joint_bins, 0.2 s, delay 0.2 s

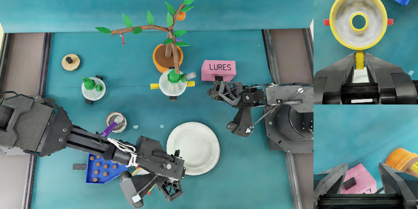R joints -11 -17 61 -32 17 -59, 86 -189 81, 25 48 -84, 15 84 52, 49. L joints -17 37 -22 -7 83 138, -161 7 75, -7 18 -98, 89 45 2, 12. Camera -138 11 796, 26 0 -97, -1 -100 0

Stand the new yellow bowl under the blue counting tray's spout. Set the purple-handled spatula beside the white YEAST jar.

132 150 106 118 165 118 196 128 131 125 126 131 130 0
